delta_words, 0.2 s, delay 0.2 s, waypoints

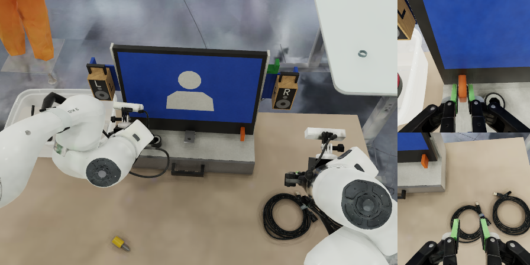R 258 759 407, 4 81 58, 100 0 -7, 30. L -188 889 635, 5 62 78, 100 0 -6, 14. Camera 1009, 0 82 58, 100 0 0

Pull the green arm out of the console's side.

R right 0 tipleft 1 close 1 L down 2 away 24 tipaway 1 close 13
